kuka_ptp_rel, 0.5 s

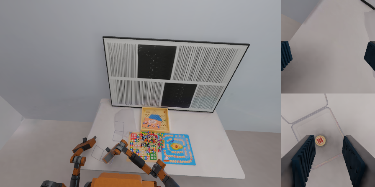R joints 140 -115 -139 -74 24 94 10, 351 189 86, 25 37 -89, 81 -59 -2, 32. L joints -79 -96 100 -137 11 75 -30, 464 386 91, 78 -2 -62, 28 -89 37, 88. Camera -40 -63 1239, 70 1 -71, 5 -100 3

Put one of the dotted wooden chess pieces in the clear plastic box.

R: PTP_REL {A1 0.51, A2 9.89, A3 8.56, A4 -8.04, A5 2.90, A6 13.87, A7 -0.44}
R: GRIP(30.7)
